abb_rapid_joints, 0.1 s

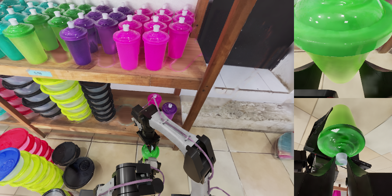R joints 43 111 100 -83 -4 9, 217 -1 138, -11 0 -99, 56 -83 -6, 20. L joints -78 119 18 75 -75 -24, 210 6 13, 99 -3 -11, -4 -100 -3, 68. Camera -55 33 849, 66 0 -75, 4 -100 3
T_ROB_R: MoveAbsJ [43.2,111.4,100.2,-83.1,-4.2,8.8], vmax, fine, tool0;
T_ROB_R: g_MoveTo 20.4;
T_ROB_L: MoveAbsJ [-78.4,119.2,17.7,74.7,-75.1,-24.1], vmax, fine, tool0;
T_ROB_L: g_MoveTo 68.3;

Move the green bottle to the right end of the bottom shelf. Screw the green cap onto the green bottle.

T_ROB_R: MoveAbsJ [43.1,111.4,99.1,-82.9,-4.0,9.9], vmax, fine, tool0;
T_ROB_R: g_MoveTo 9.4;
T_ROB_L: MoveAbsJ [-78.4,118.5,17.8,74.9,-74.7,-23.7], vmax, fine, tool0;
T_ROB_L: g_MoveTo 27.5;
